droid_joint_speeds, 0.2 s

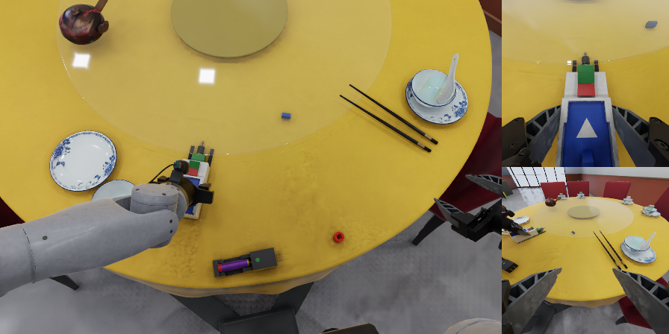R joints 6 50 -33 -119 49 7 34, 250 -402 195, 75 30 -59, 37 -93 0, 82. L joints 19 -45 27 -104 -103 9 39, 419 102 24, 50 -19 -84, -36 -93 0, 62. Camera 104 19 856, 37 -7 -93, -19 -98 0

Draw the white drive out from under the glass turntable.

[0.00, 0.00, 0.00, 0.00, 0.00, 0.00, 0.00, 0.01, 0.03, 0.18, 0.07, -0.25, 0.11, -0.09, 0.08, 0.40]
